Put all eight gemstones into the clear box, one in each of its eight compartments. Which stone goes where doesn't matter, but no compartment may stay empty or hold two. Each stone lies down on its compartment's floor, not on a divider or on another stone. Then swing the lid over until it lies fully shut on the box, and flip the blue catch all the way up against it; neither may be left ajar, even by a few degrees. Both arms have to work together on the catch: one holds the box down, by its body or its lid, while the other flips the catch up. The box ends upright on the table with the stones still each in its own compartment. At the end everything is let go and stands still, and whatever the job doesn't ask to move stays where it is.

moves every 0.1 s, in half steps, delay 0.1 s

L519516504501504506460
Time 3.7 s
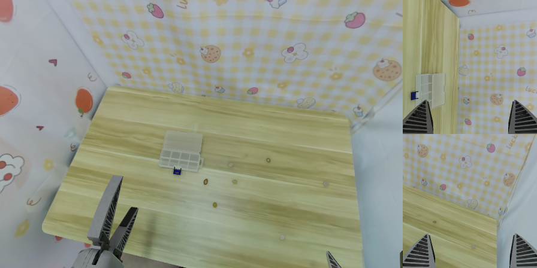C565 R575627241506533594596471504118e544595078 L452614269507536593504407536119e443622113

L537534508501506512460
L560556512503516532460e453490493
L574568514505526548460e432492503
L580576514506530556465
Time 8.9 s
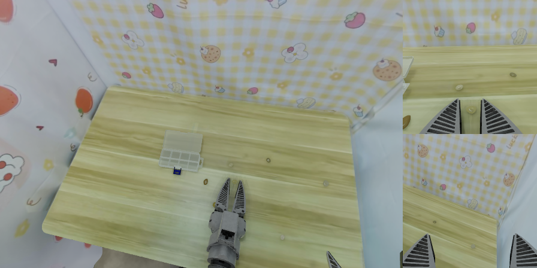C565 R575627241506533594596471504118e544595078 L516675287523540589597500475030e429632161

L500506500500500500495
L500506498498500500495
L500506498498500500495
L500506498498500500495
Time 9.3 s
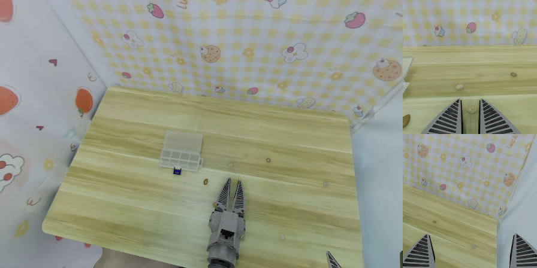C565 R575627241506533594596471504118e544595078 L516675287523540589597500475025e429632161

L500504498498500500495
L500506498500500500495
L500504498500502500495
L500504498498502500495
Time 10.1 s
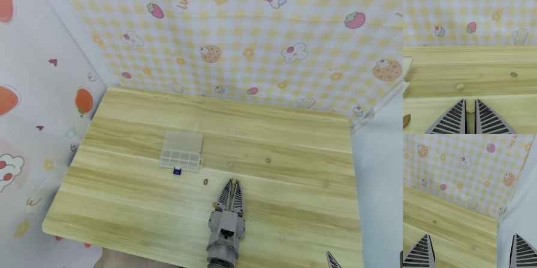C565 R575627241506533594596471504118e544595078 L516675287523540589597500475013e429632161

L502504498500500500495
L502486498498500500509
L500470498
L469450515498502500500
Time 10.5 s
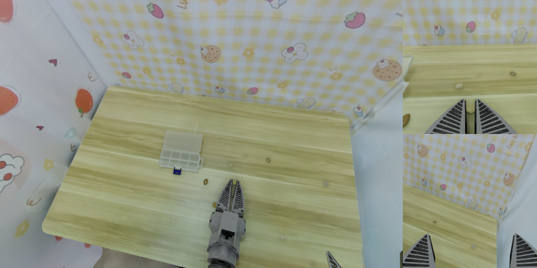C565 R575627241506533594596471504118e544595078 L516673287523541588597500475013e427632161

L441442528498504500500
L410456542494508503500
L393476550492510505500
L383486555492508505500
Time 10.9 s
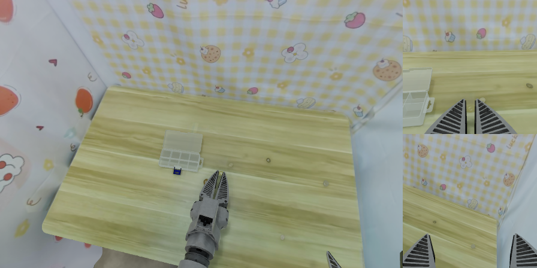C565 R575627241506533594596471504118e544595078 L502666293526545586596499472012e419629162

L385492554492508505495
L385494554492510505495
L500500500500500500496
L500500500500500500500
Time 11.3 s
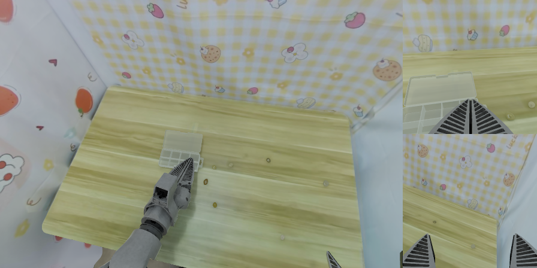C565 R575627241506533594596471504118e544595078 L481665303528550582595500468000e406621166

L494494505497504494500
L471492515
L504498500500502500509
L502496502
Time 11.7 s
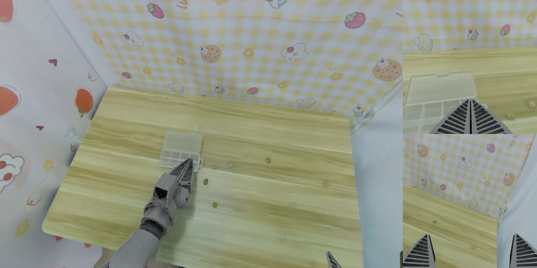C565 R575627241506533594596471504118e544595078 L480665303529550582594498467000e406621166

L502496502
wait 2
L523496490504502500530
L546496477508504499530
L565502467512506497517
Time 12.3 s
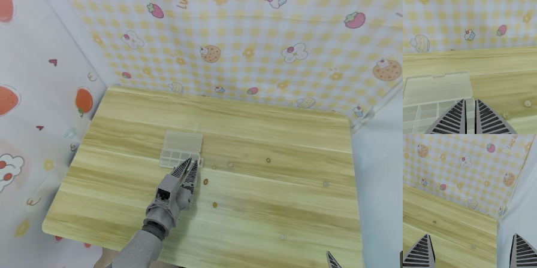C565 R575627241506533594596471504118e544595078 L484665302531549582594499465020e406621166

L574512462515506494500
L555518470512504495500
L530520481506502497500
L512510495
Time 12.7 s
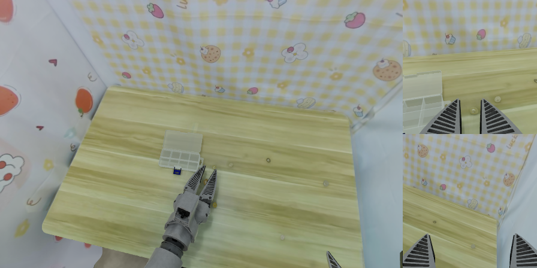C565 R575627241506533594596471504118e544595078 L496668295535541584592500462030e408623162

L504502498
hold
hold
hold
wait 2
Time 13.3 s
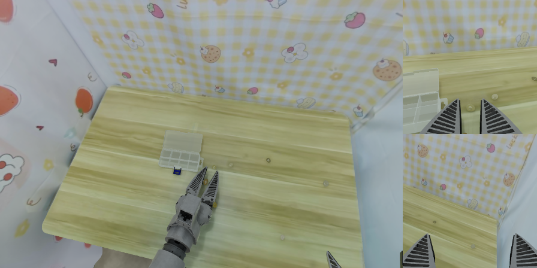C565 R575627241506533594596471504118e544595078 L497669295535541584592500461030e409623162

hold
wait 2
L508518517500500500495
L516534535500500500495
L512528533
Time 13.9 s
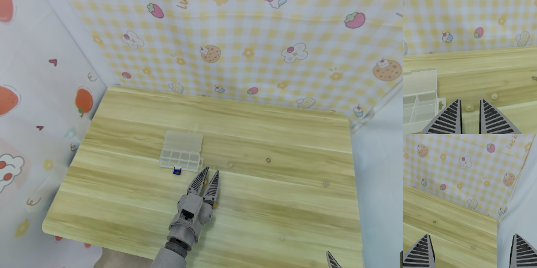C565 R575627241506533594596471504118e544595078 L499671296535541584592500461026e410624163

L504514522
L501510510
L500508504
L500506502
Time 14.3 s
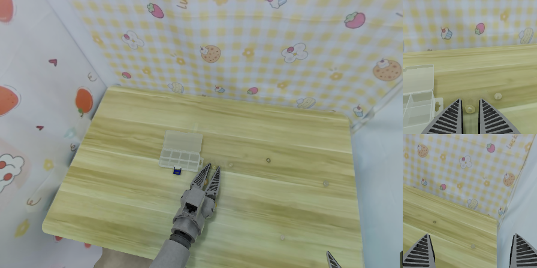C565 R575627241506533594596471504118e544595078 L499675300535540584592500462024e412625166

L500504502
L500504502
L500506500
L500506500
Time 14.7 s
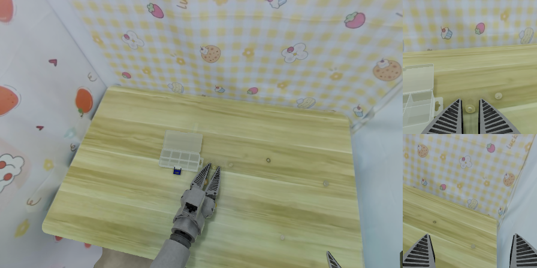C565 R575627241506533594596471504118e544595078 L500675300535540585592500462024e412625166

L500504500
L500504500
L500504498
L500506498
L500504500
L500504500
L500504498
L500504498
L500504498
L500504498500500500495
L500504498500500500495
L498504500500500500495
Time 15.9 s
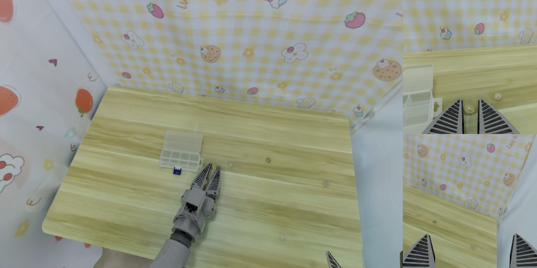C565 R575627241506533594596471504118e544595078 L500675300536540585592500461020e412625166

L496504500500500500495
L496504498500500500495
L498502498500500500495
L498502498498500500495
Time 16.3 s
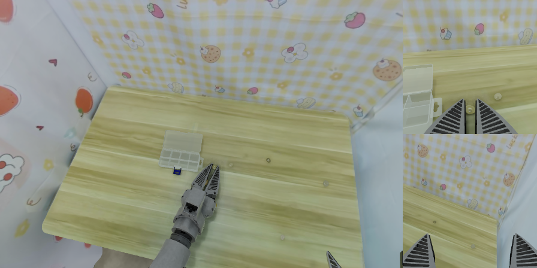C565 R575627241506533594596471504118e544595078 L500675300536539585592500461014e412625166

L498502498498500500495
L498502498500500500495
L498502500500500500495
L498502500500500500509
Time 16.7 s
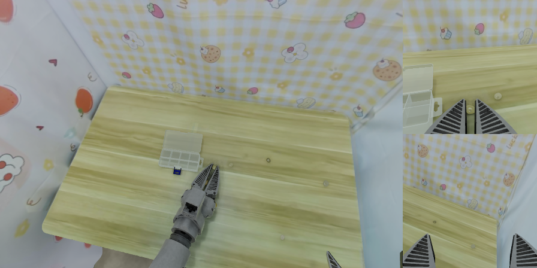C565 R575627241506533594596471504118e544595078 L500675300536540585592500461013e412625166

L498486500
L498468500
L468448505496500502500
L439438512492500503500
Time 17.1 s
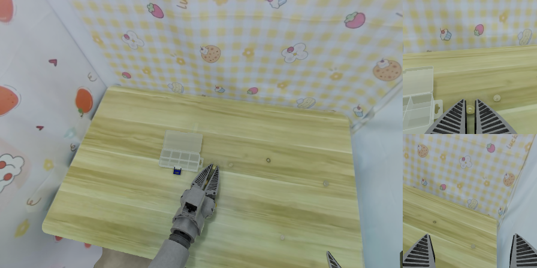C565 R575627241506533594596471504118e544595078 L497671300536542584592499461013e410623166

L409454518488500505500
L393474517487500507500
L387484518487500507500
L391490517487502507500
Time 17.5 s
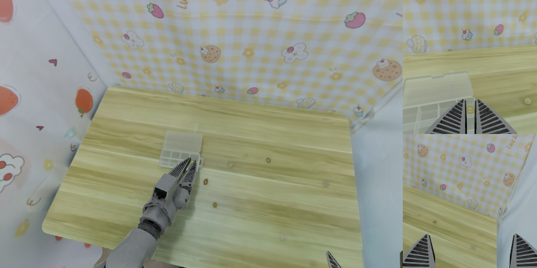C565 R575627241506533594596471504118e544595078 L479665303533550580592499462013e402618167

L419494515492502505500
L447494512496500504500
L477496506
L492494505
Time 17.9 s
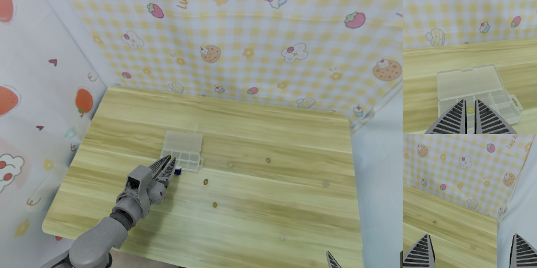C565 R575627241506533594596471504118e544595078 L464665305532556576592500462013e396612168

L500490504
L502490504
L500490504
L500492504
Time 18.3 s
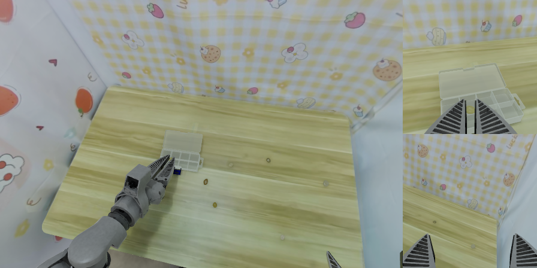C565 R575627241506533594596471504118e544595078 L464665305532556576592500462013e395611168

L502494502
L502496502
hold
hold
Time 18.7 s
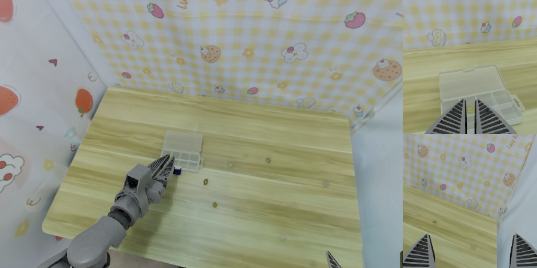C565 R575627241506533594596471504118e544595078 L464664305532556577592500461013e395611168

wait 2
L502518496
L505534489
L503538488
L501528494
L500516496
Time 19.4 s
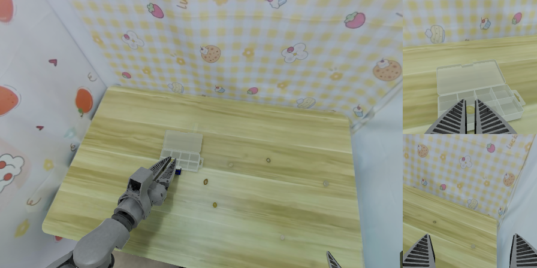C565 R575627241506533594596471504118e544595078 L464669305532555577592500462013e396612167

L500510496
L500506498500500500514
L500506498
L502506496500500500496
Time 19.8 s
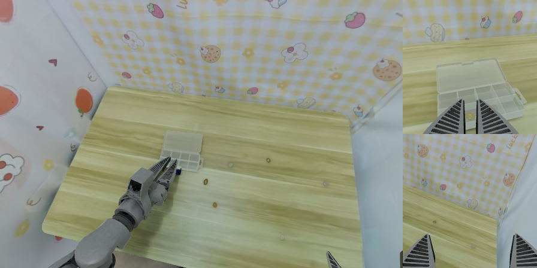C565 R575627241506533594596471504118e544595078 L464670305532555577592500462021e396612167

L502506496500500500495
L502486498
L500466500
L524468479504496500500
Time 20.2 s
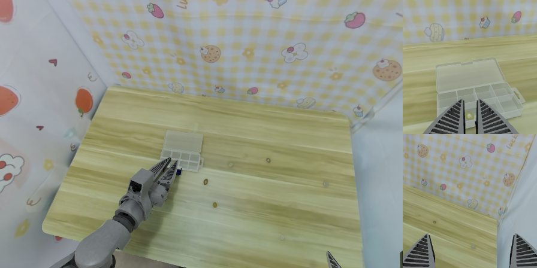C565 R575627241506533594596471504118e544595078 L465668304532555577592499462018e396612165

L552480458508494499500
L579496433512492495512
L585498427515486492512
L585512427515486492507
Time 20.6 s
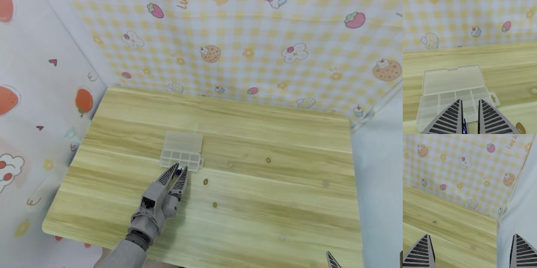C565 R575627241506533594596471504118e544595078 L478665293528548583595501468029e401618158

L577518434515486492500
L552518454509490493500
L529516471504494496500
L511508489
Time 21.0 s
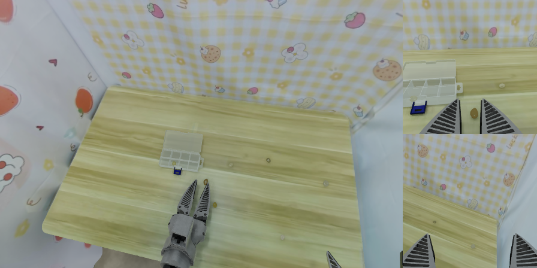C565 R575627241506533594596471504118e544595078 L490668284524541588596500474030e408623150

L502504496
hold
hold
L501516514500500500495
L503532528500500500495
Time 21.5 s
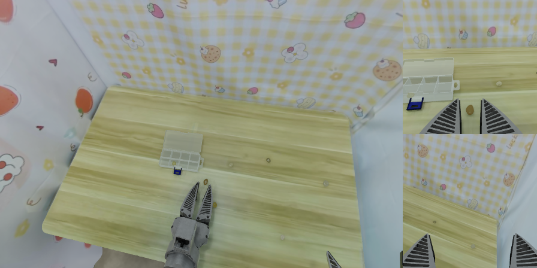C565 R575627241506533594596471504118e544595078 L491670283524541588597500474029e410624149

L505526524502500500495
L504514516
L503508508
L502504504
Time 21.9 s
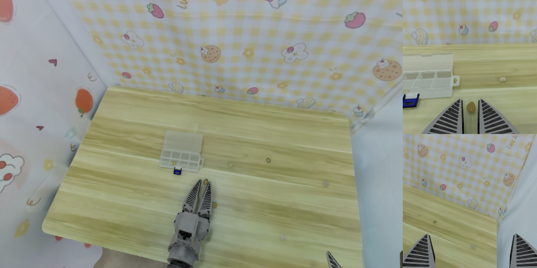C565 R575627241506533594596471504118e544595078 L491675286523540588597500474023e411625152

L502504502
L502504502
L500504500
L500506500
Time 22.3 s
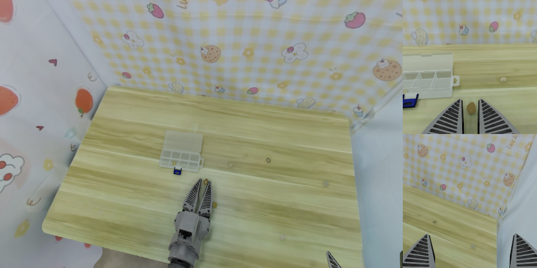C565 R575627241506533594596471504118e544595078 L492675287524540589597500474023e412625152

L500506500498500500495
L500506498498500500495
L500506498498500500495
L500504498498500500495
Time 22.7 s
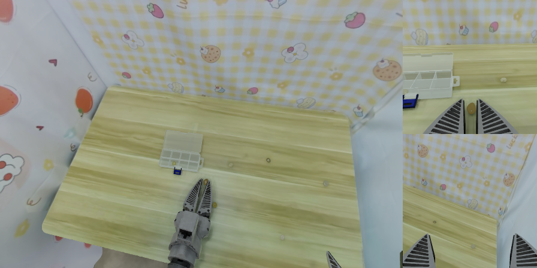C565 R575627241506533594596471504118e544595078 L492675287524539589597500475017e412625152

L500504498498500500495
L500506498498500500495
L500506498500500500495
L502504498500500500495
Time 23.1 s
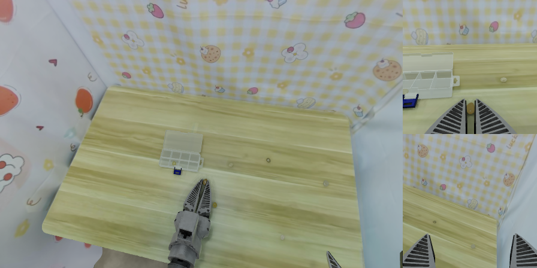C565 R575627241506533594596471504118e544595078 L491675287523540589597500475012e412625152

L502504498498500500495
L502504498498500500495
L502488498498500500509
L500470498
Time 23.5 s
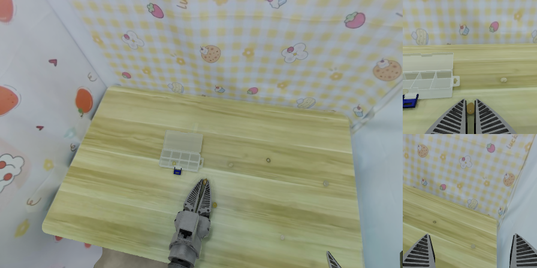C565 R575627241506533594596471504118e544595078 L492675287523540589597500475011e411625153

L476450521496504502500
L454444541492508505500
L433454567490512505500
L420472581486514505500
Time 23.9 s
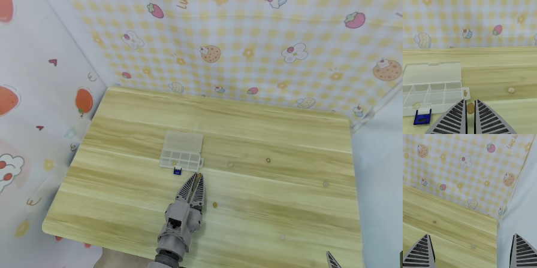C565 R575627241506533594596471504118e544595078 L485667292526545585596499471012e407622157

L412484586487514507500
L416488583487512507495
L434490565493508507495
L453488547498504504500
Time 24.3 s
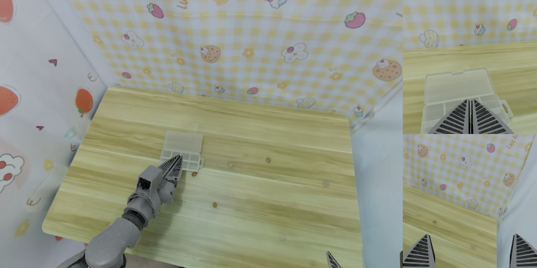C565 R575627241506533594596471504118e544595078 L470665307532554577593499462001e399614169

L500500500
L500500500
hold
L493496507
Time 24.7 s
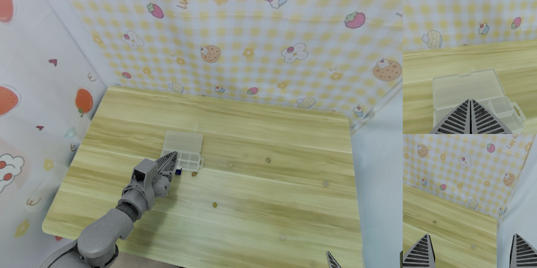C565 R575627241506533594596471504118e544595078 L467666309533556576592499461000e397612172

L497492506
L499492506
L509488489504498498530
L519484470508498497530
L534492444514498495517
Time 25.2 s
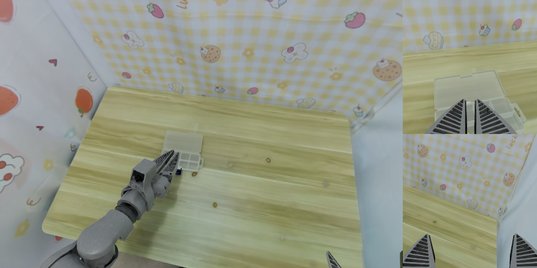C565 R575627241506533594596471504118e544595078 L468665308533554578592499462020e397613170

L543498429517496494500
L548516421515496492500
L544526425513496493500
L529524447509496493500
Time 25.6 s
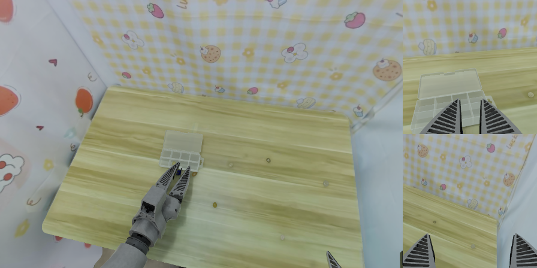C565 R575627241506533594596471504118e544595078 L476665296532543584593501464029e398615157

L519518466506498495500
L505510485
L502504496
hold
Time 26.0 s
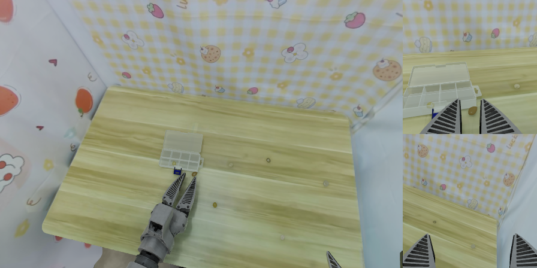C565 R575627241506533594596471504118e544595078 L479668290532540586594500465029e399616151

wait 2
L500506504500516500500
L501512506500534500500
L493518511500540502495
L495522513500540502495
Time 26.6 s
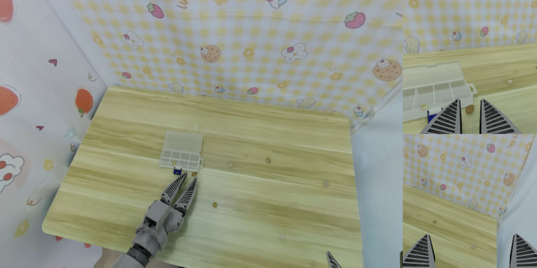C565 R575627241506533594596471504118e544595078 L480670290546540580587499451028e395612154

L495516515502530502495
L498510516502522502500
L505508514502512500500
L504502516
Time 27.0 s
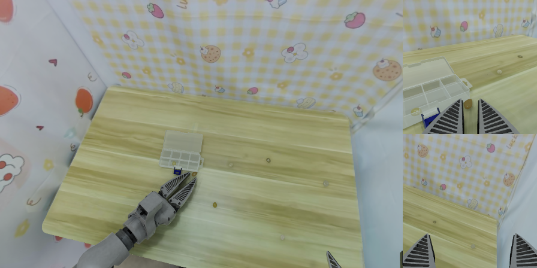C565 R575627241506533594596471504118e544595078 L481674292560540569575499434022e391607162

L509500511
L509498509
L505500506
L502504504
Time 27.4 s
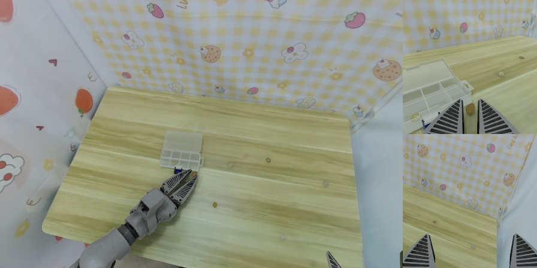C565 R575627241506533594596471504118e544595078 L482674294561539569575500434022e392608164

L502506502
L502504500
L502502500
L502504500
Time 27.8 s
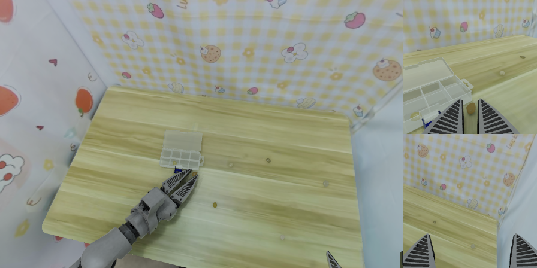C565 R575627241506533594596471504118e544595078 L482675294561539569575500434022e393609164

L502504498
L502504498
L502504498
L502504498
L502504498
L500504498
L500504498
L500504498
L502498498
L502494500
L502494500
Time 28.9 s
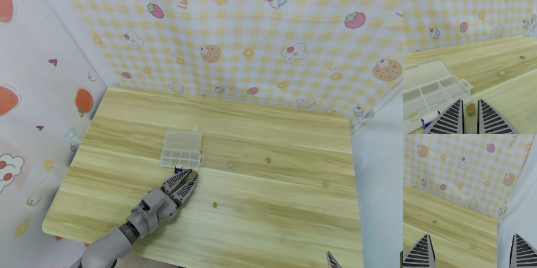C565 R575627241506533594596471504118e544595078 L482675294561539569575500434022e393609165

L498496502
L498498504
L498502504
L498502502
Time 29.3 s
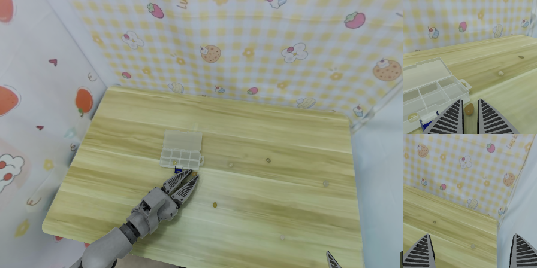C565 R575627241506533594596471504118e544595078 L483675294561539569575500433022e393609165

L498504502
L498504500
hold
hold
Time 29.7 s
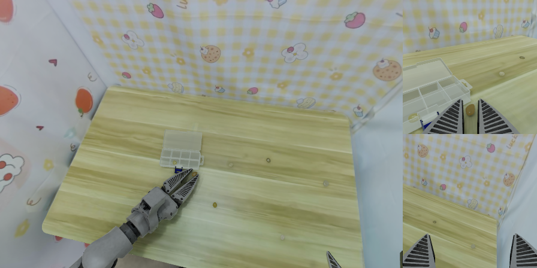C565 R575627241506533594596471504118e544595078 L482675295561539569575500434022e393609165

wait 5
L498504500498500500495
L498504500498500500495
L498504500498498500495
L500502498500500500495
L500502498500500500495
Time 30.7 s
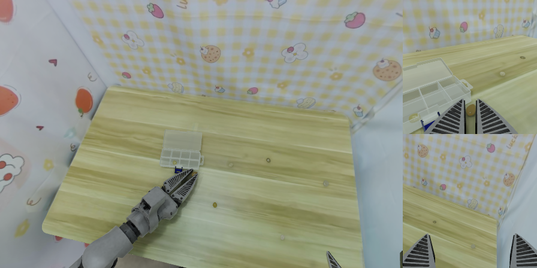C565 R575627241506533594596471504118e544595078 L482675295561539569575500434014e393609165

L500502498498500500495
L500502498498500500495
L500502498500500500495
L500496498500500500509
